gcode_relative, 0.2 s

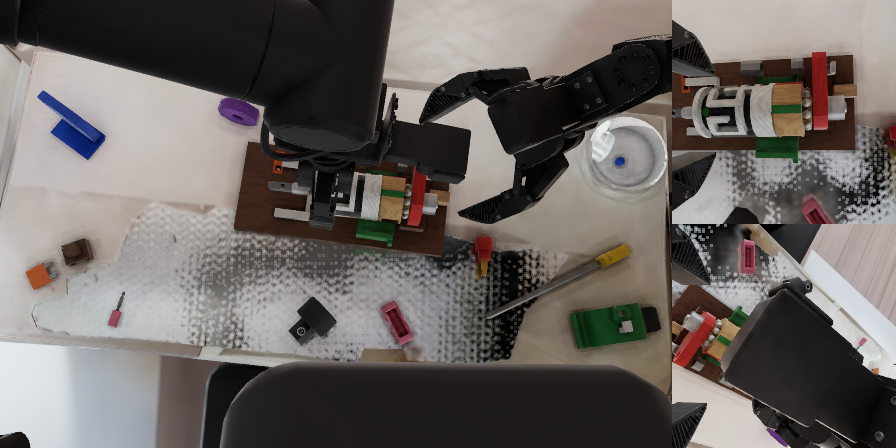R 356 -51 160, -19 58 -79, 88 46 14, 100. L 339 63 102, 0 2 -100, -100 6 0, 70. Camera 135 36 855, 21 2 -98, 9 -100 0

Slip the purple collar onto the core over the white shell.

T1 G91 G1 X0.0 Y0.0 Z0.0 A0.0 B0.0 C0.0 S100.2
T2 G91 G1 X7.5 Y9.8 Z1.9 A0.9 B-0.8 C-8.1 S70.1
